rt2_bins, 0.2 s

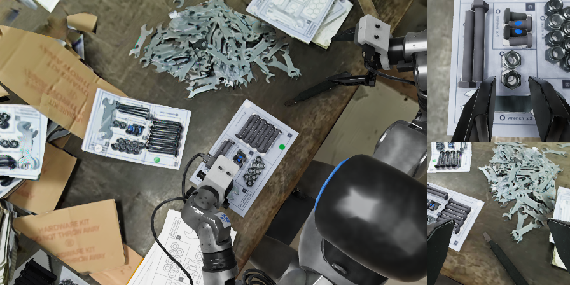R 163 -271 213, 74 35 -57, 39 -92 -6, 82. L 221 20 25, -1 -59 -81, -100 1 1, 29. Camera 184 118 968, 11 -16 -98, -83 -56 0

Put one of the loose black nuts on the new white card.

0 128 128 128 128 128 128 0 128 128 123 128 128 128 168
